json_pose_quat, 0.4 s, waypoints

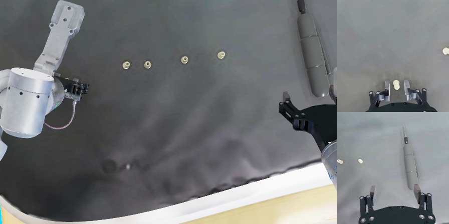R 466 -232 928, 82 10 -56, 14 -99 2, 71. L 534 191 833, 47 -3 -88, -25 -96 -10, 28. Camera 169 4 1776, 31 0 -95, -1 -100 0
{"right": {"position": [0.466, -0.232, 0.928], "rotation": [0.025, -0.882, -0.064, -0.467], "gripper": 0.071}, "left": {"position": [0.534, 0.191, 0.833], "rotation": [0.021, -0.961, 0.136, -0.241], "gripper": 0.028}}

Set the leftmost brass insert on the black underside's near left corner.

{"left": {"position": [0.535, 0.192, 0.829], "rotation": [0.022, -0.961, 0.136, -0.241], "gripper": 0.000}}
